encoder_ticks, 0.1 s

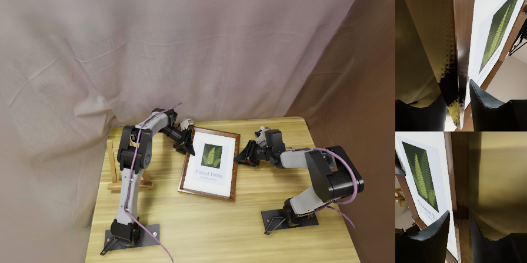R joints 6 91 26 13 -38 44, 267 -157 21, 42 66 -62, -22 -59 -78, 25. L joints -20 141 105 -63 52 4, 324 48 20, -36 -70 -61, -17 -60 78, 25. Camera -93 43 917, 51 -3 -86, -11 -99 -3
2113,3088,2346,2195,1616,2548,25,1815,3649,3241,1332,2635,2093,25

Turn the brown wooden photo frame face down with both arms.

2149,3059,2374,2116,1688,2530,0,1806,3629,3230,1325,2580,2075,0
